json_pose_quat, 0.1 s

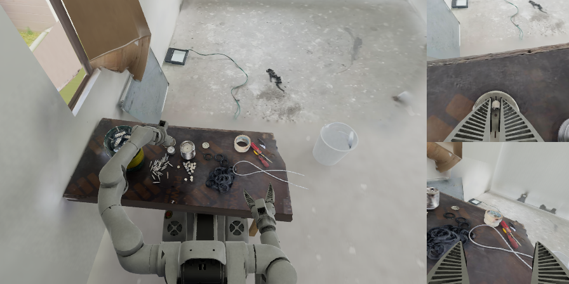R 368 -255 177, 93 2 -36, 13 -94 30, 119. L 748 222 31, 50 -14 -86, -27 -96 0, 14. Camera -146 -13 1354, 55 -2 -83, -1 -100 2
{"right": {"position": [0.368, -0.255, 0.177], "rotation": [0.089, 0.811, 0.143, 0.560], "gripper": 0.119}, "left": {"position": [0.748, 0.222, 0.031], "rotation": [0.036, 0.955, -0.130, 0.264], "gripper": 0.014}}

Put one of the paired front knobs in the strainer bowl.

{"left": {"rotation": [0.037, 0.955, -0.129, 0.264], "gripper": 0.026}}
